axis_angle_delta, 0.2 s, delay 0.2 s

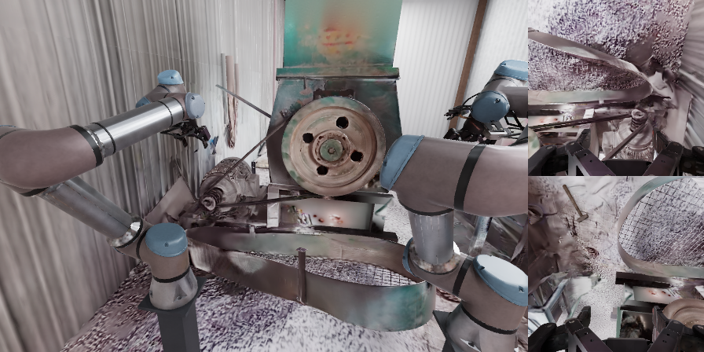R 384 -489 939, 52 -1 -86, -4 100 -4, 87. L 382 513 918, 48 -2 -88, 4 100 0, 88. Camera -612 29 1160, 93 18 -33, 19 -98 0

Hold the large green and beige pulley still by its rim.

right position: 6.5 11.7 5.2; rotation: -0.39 -0.76 0.52 21.4
left position: 9.2 -1.8 -1.7; rotation: -0.09 -0.16 -0.98 22.0; gripper: 3.9
